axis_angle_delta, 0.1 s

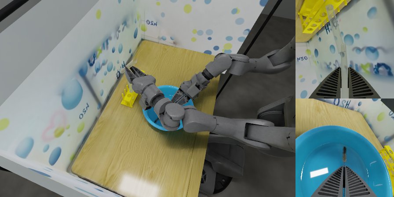R 408 14 65, 50 48 -72, 86 -32 39, 1. L 638 -13 257, 77 -61 -17, 64 72 27, 18. Camera 378 460 861, 17 -49 -85, -95 -33 -1

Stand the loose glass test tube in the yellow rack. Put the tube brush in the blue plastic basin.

right position: 0.1 -0.2 0.1; rotation: -0.49 -0.72 -0.49 0.2; gripper: 0.0
left position: -0.7 -5.0 -2.3; rotation: 0.01 1.00 0.07 13.7; gripper: 0.0
